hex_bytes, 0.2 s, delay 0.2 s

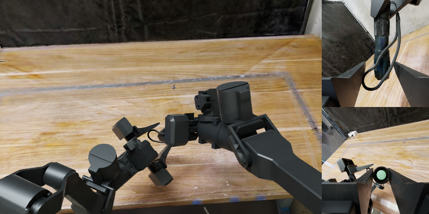R 52 553 505, -53 48 70, 85 34 41, 23. L 2 625 525, 70 -6 71, 61 57 -55, 53. Camera 768, 0 71 71, 100 0 0

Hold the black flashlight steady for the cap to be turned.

800800800800800800FFF8058038317FA80780281E
